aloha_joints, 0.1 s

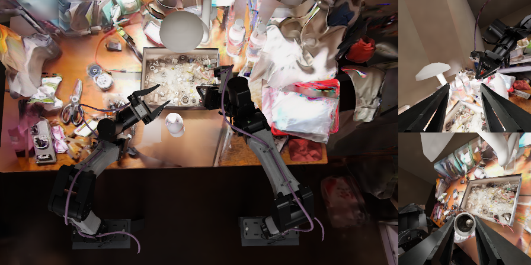R joints 20 99 84 -18 -23 29, 453 -74 276, 59 63 -50, 30 -75 -59, 32. L joints -18 107 54 76 41 2, 420 57 314, 46 -84 29, -80 -53 -29, 52. Camera 83 -57 1254, 22 0 -97, -2 -100 0
[-0.317, 1.869, 0.935, 1.331, 0.718, 0.037, 0.58, 0.351, 1.729, 1.461, -0.308, -0.398, 0.500, 0.36]

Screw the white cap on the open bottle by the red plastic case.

[-0.385, 1.974, 1.090, 1.359, 0.580, -0.033, 0.58, 0.305, 1.853, 1.767, -0.452, -0.662, 0.554, 0.00]
